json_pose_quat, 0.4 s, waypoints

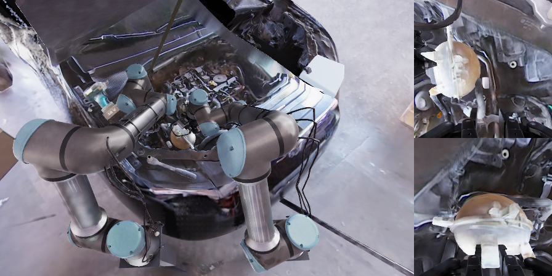R 559 101 23, 11 21 -97, 74 64 22, 24. L 585 257 103, -2 -9 -100, -44 89 -7, 33. Camera -126 22 1090, 51 -1 -86, -4 -100 -1
{"right": {"position": [0.559, 0.101, 0.023], "rotation": [0.009, 0.410, 0.904, 0.119], "gripper": 0.024}, "left": {"position": [0.585, 0.257, 0.103], "rotation": [0.020, 0.226, -0.973, 0.040], "gripper": 0.033}}

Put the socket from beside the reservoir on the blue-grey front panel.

{"right": {"position": [0.556, 0.056, 0.064], "rotation": [0.011, 0.410, 0.904, 0.121], "gripper": 0.000}}
